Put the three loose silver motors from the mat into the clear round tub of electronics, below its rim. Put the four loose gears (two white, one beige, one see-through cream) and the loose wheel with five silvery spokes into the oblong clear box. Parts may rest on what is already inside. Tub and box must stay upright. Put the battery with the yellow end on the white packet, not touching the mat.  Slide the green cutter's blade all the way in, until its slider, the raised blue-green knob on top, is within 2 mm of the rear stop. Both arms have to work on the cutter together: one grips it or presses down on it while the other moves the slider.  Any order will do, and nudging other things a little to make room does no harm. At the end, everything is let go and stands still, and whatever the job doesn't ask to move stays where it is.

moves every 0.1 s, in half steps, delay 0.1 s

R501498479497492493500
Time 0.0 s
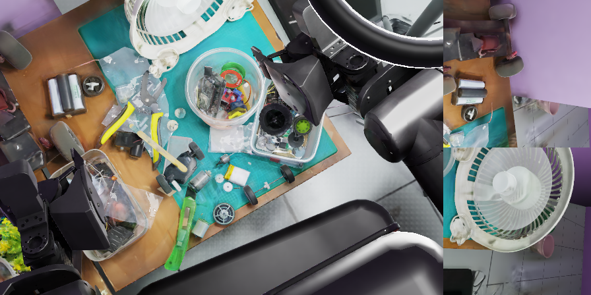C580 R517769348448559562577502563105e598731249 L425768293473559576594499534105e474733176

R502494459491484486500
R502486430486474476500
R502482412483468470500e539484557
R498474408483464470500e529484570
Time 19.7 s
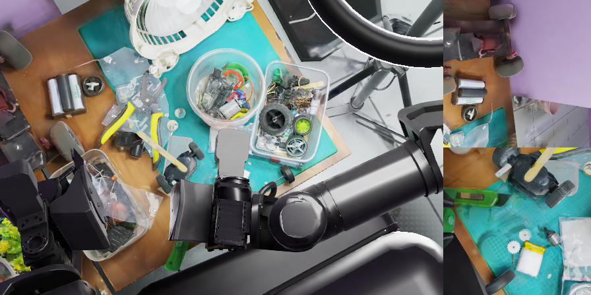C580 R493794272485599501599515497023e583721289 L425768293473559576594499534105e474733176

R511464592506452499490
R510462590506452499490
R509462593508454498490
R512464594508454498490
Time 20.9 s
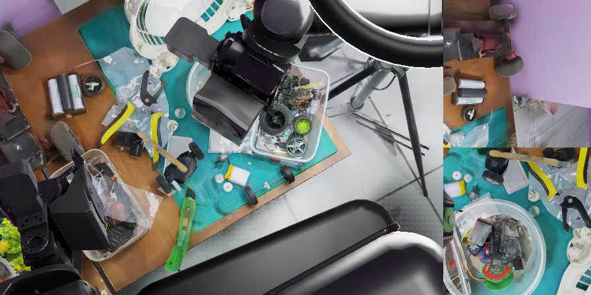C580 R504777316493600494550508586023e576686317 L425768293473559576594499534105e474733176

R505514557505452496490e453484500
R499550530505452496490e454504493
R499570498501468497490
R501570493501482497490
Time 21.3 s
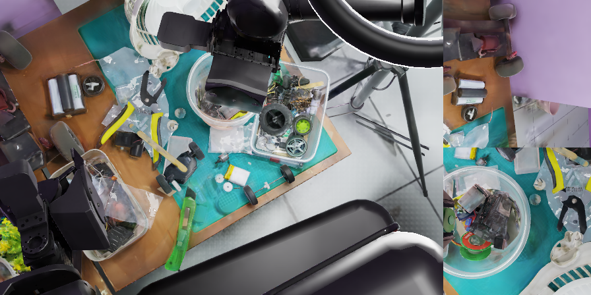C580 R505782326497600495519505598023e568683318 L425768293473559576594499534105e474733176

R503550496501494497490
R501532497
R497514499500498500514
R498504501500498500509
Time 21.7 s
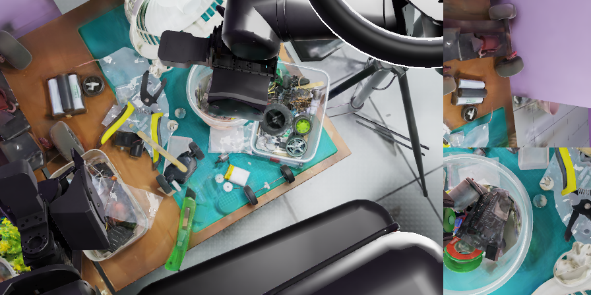C580 R505791325499600496515505599023e565686316 L425768293473559576594499534105e474733176

R497500499501500502507
hold
hold
hold
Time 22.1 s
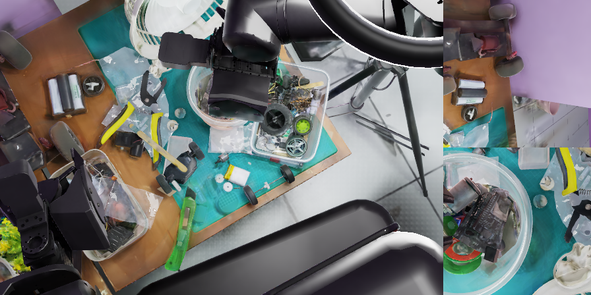C580 R505792325498600496514504599031e565686316 L425768293473559576594499534105e474733176

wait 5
R501478502504492498500
R502456504505486497500
R497430490508474498492
R497416479513468498492
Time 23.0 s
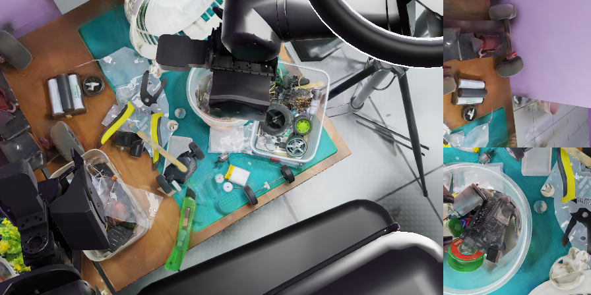C580 R505784324499600498505502600029e565683317 L425768293473559576594499534105e474733176

R489446441513462500494
R484482412513462500500
R488506388510462497500
R488514384510462497500
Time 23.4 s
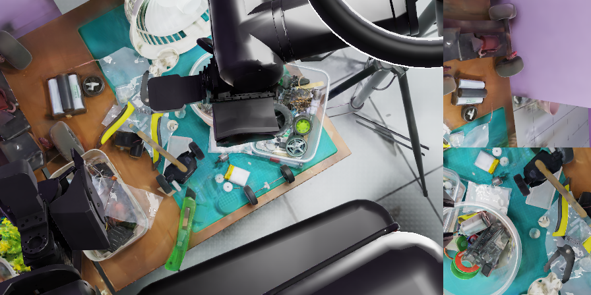C580 R503777313499600508483492598023e565680318 L425768293473559576594499534105e474733176

R488542406510462497500e450518480
R489570423509462496500e443522474
R497590470513462496500
R499598498512464497500
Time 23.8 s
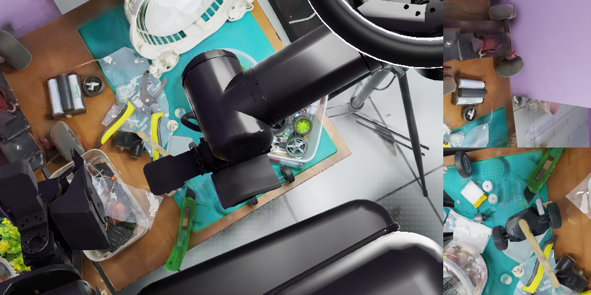C580 R499786297496599515458485590023e556685314 L425768293473559576594499534105e474733176

R508582512509474496500
R509562509507480497500
R503532507505490497500
R505512502e502514495
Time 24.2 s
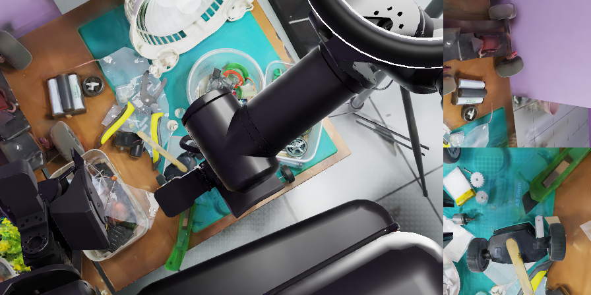C580 R500801299495598521443480580023e551688310 L425768293473559576594499534105e474733176

Re505510497
hold
hold
hold
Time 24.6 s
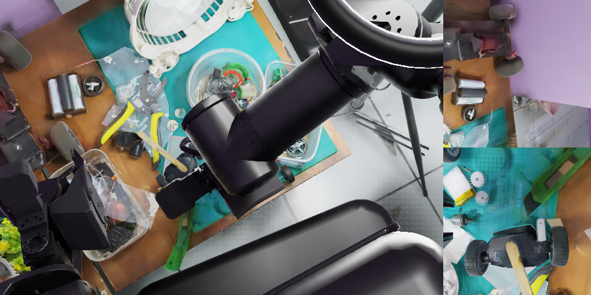C580 R500801299495598521443480580023e551690309 L425768293473559576594499534105e474733176

hold
R499518507
R498536514
R500538513
R501530506
R499522503e508524489
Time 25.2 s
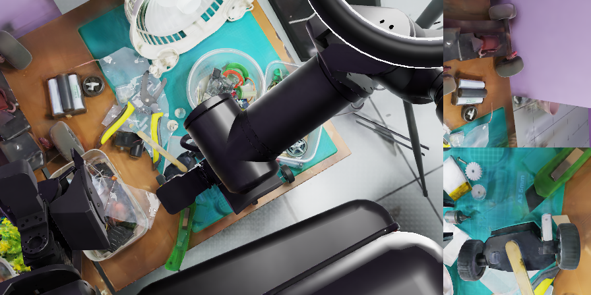C580 R499807301495598521443480580023e551692308 L425768293473559576594499534105e474733176

R499518503e511524490
R502516499
R501512502
R498506501500500500477
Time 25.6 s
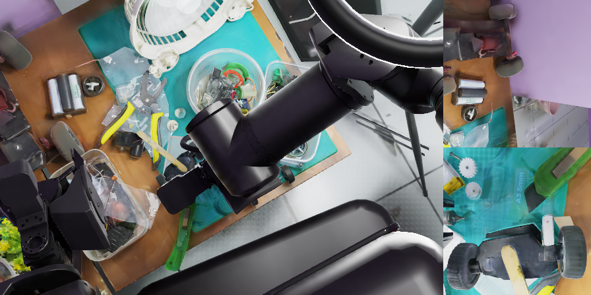C580 R499810302495598521443480580023e552695307 L425768293473559576594499534105e474733176

R499502498500500500477
R497500499500500500486
R497500499500500500487
R497500499500500500487
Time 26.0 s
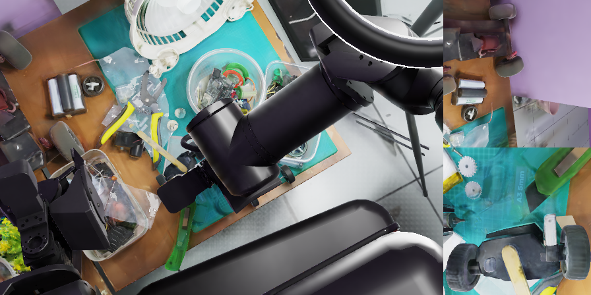C580 R499810301496598521443480580014e552695307 L425768293473559576594499534105e474733176

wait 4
R502478495498506501490
R502454490496514502490
R500420487493524503490
R498396486493530503490
R496386497492532506490
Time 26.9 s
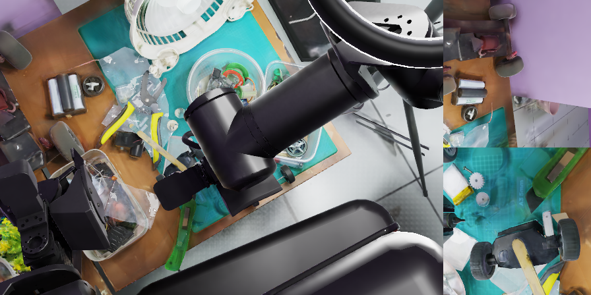C580 R501800298498598518453483587014e555694309 L425768293473559576594499534105e474733176

R499386507492534506490
R507412552492534506490
R509436582492534506490
R516462612495536503490
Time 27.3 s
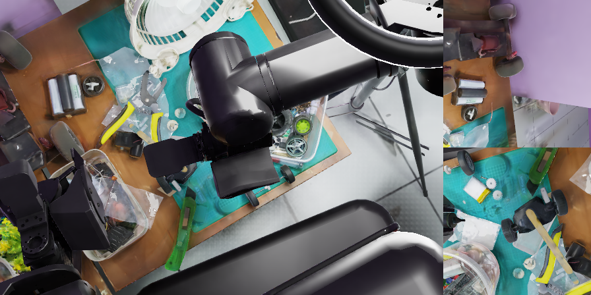C580 R503780305499599511478489597014e564690314 L425768293473559576594499534105e474733176

R514478617493536503490e523440529
R513512609495534503490e510458520
R517536599498534501490
R514560556499524498490
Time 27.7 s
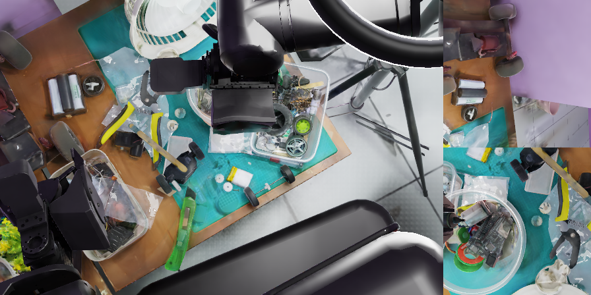C580 R504779322499600506499494600014e567684318 L425768293473559576594499534105e474733176

R507570519497512499490
R503554496
R504532500
R502512504502500499514
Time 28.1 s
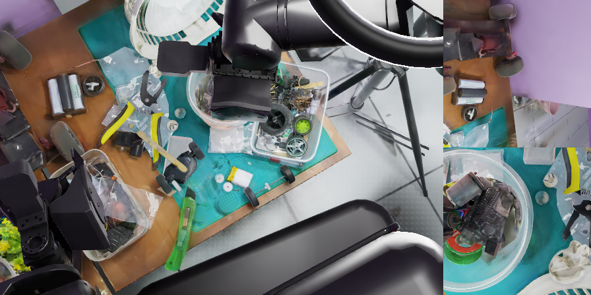C580 R505791327500600504507496600014e566687316 L425768293473559576594499534105e474733176

R501504502502500499510
R501502502500500500508
hold
hold
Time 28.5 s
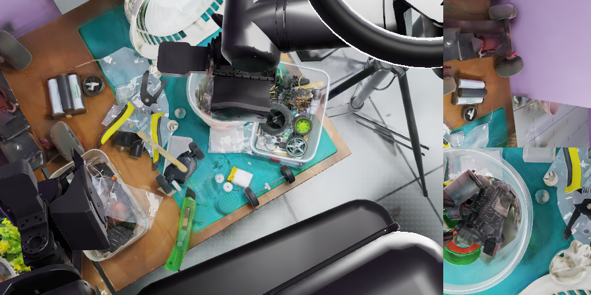C580 R505791327500600504507496600023e565688315 L425768293473559576594499534105e474733176

hold
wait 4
R500476500
R501454497
R492430479501502502506
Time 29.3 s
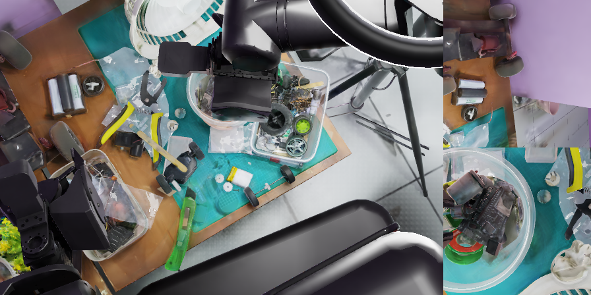C580 R506788327500600505507495600023e566687316 L425768293473559576594499534105e474733176

R486418462501504502506
R473454426496510502500
R466494406495516503500
R470522383492516502500e484538481
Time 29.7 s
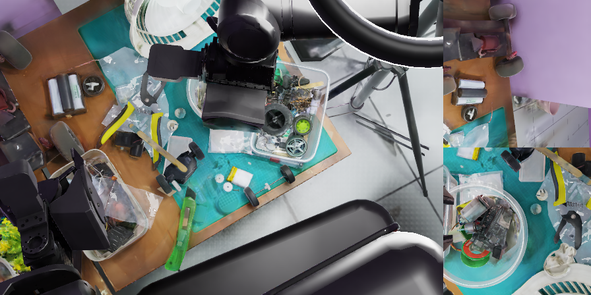C580 R503778318500600507513493599028e567687316 L425768293473559576594499534105e474733176

R471526385492516502500e486534480
R477538398495516498500
R478552400493516499500
R488578430493516499500
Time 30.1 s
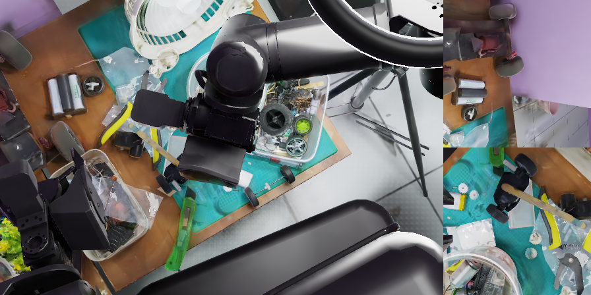C580 R496785296500600503527497596028e564696311 L425768293473559576594499534105e474733176

R497598461493518499500
R505586487497516499500
R506564488497510499500
R502530490
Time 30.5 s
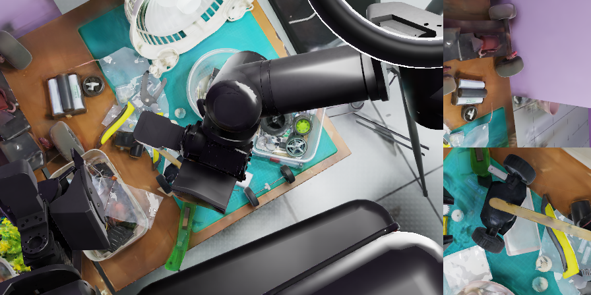C580 R495799292500600501536499593028e562703306 L425768293473559576594499534105e474733176

R501510493
R499500494
R498500496
R498500496
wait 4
R499516498
R499528498
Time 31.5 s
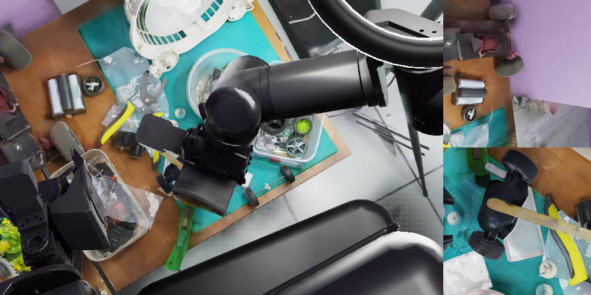C580 R495803291499600500537500593028e561704304 L425768293473559576594499534105e474733176

R504526498
R504522500
R503520501
R503520501
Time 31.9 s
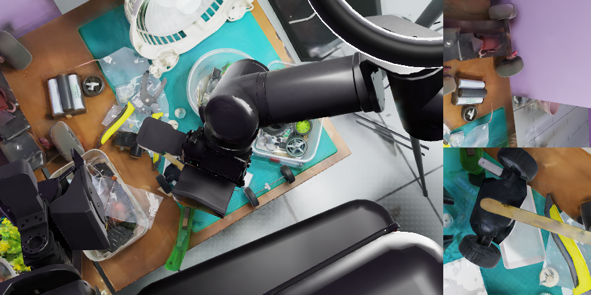C580 R495807291499600500537500593028e560705302 L425768293473559576594499534105e474733176

R502516499
R502516499
R501516502
R504516503
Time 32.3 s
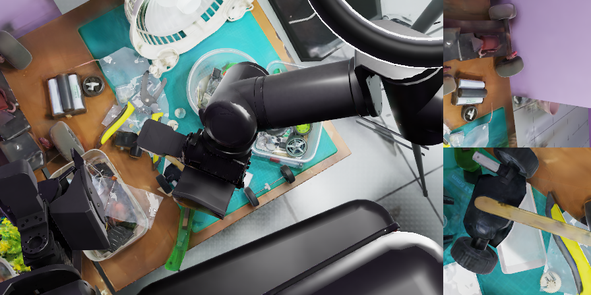C580 R495810291499600500537500593028e559706301 L425768293473559576594499534105e474733176

R503512501
R503506501500500500471
R501502502500500500471
R502502499500500500481
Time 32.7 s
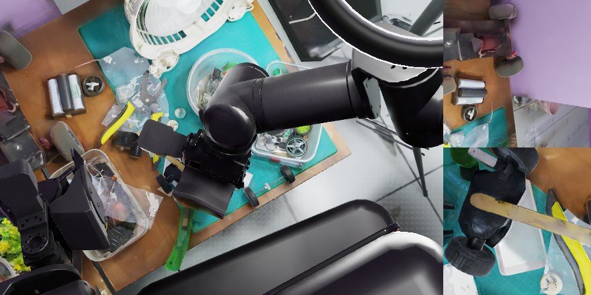C580 R495811291499600500537500593017e558707301 L425768293473559576594499534105e474733176

R504504500501500497486
R503504501501500497486
R503502501500500500486
R503502501
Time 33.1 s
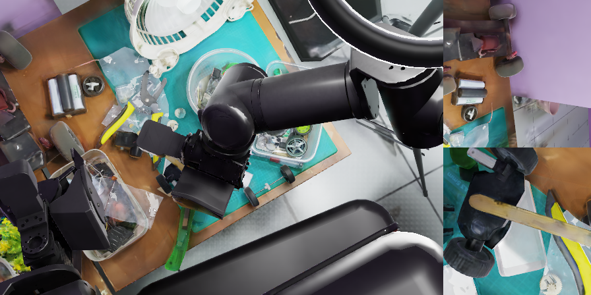C580 R495811291500600500537500593015e557707301 L425768293473559576594499534105e474733176

R504502500
R504502500
R504502500
R504502500
R504502500
R503502501
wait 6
R503480501
R503456501500498500490
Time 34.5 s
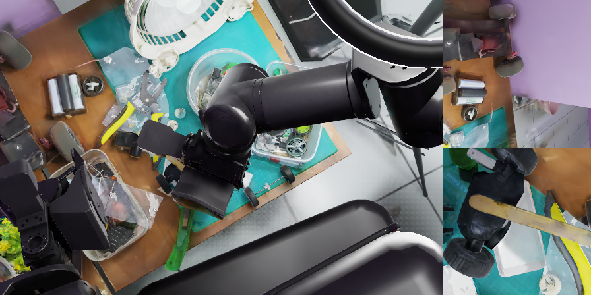C580 R495811291500600500537500593015e558706301 L425768293473559576594499534105e474733176

R499418503498496501490
R493392508
R513394523500496504490
R539404530501496506490
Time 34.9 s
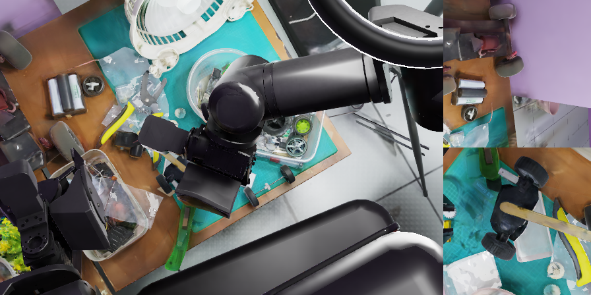C580 R498794291501600499534501594015e567702307 L425768293473559576594499534105e474733176

R569430542502496504490e590476530
R580448546502496504490e595478521
R587460547499496503490
R591462545
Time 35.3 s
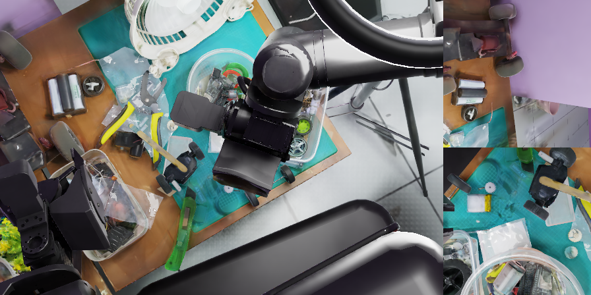C580 R513785298500600499532501595015e581697312 L425768293473559576594499534105e474733176

R590472548502496504490
R588482549
R554532529501496502490
R520578515
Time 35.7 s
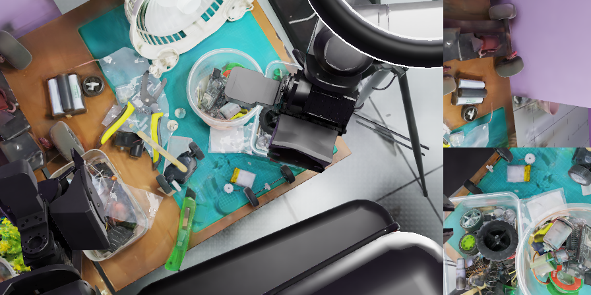C580 R532784308499600500529501596015e597693312 L425768293473559576594499534105e474733176

R501586497
R498572492498498501490
R494544496
R495526498
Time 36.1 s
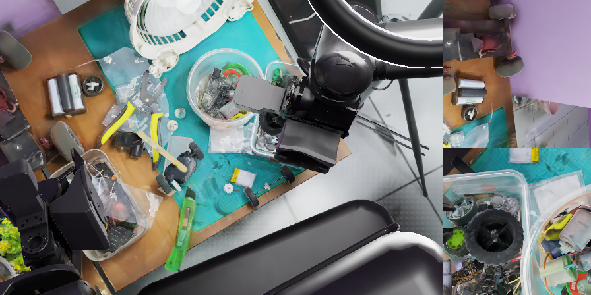C580 R533799307499600499527501596015e597697310 L425768293473559576594499534105e474733176

R492508502500500500514
R492500502500500500513
R490496503501500502511
R492496502
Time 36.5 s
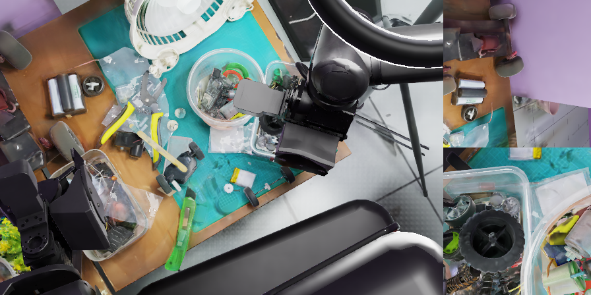C580 R533800307499600499527501596025e596698310 L425768293473559576594499534105e474733176

R492494502
R492494502
R493496503
R495496503
R496498502
